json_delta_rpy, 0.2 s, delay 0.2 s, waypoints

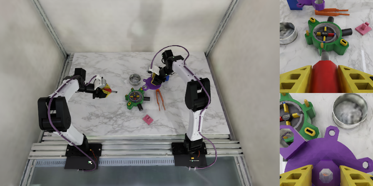R 413 -108 117, 7 56 -83, 99 -15 -2, 32. L 312 168 149, 12 -87 -48, -99 -14 1, 30. Camera -171 -4 943, 51 -2 -86, -1 -100 1

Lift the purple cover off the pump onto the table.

{"right": {"position": {"x": 17.7, "y": -50.3, "z": 7.7}, "rotation": {"roll": 0.5, "pitch": -0.9, "yaw": -7.0}, "grip": 0.00}, "left": {"position": {"x": -0.9, "y": -0.2, "z": -0.1}, "rotation": {"roll": 0.3, "pitch": 0.2, "yaw": 0.1}, "grip": 0.00}}
